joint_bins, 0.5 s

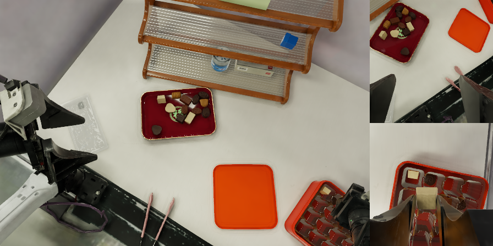R joints -10 74 49 -21 -1 -18, 330 -377 125, 67 -11 -73, 4 -98 18, 27. L joints -2 35 69 -68 35 5, 135 213 319, 70 -56 -44, -50 -83 24, 86. Camera 150 -2 761, 23 14 -96, 51 -86 0

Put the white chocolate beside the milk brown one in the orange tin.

95 134 127 144 121 121 48 128 128 128 128 128 128 255
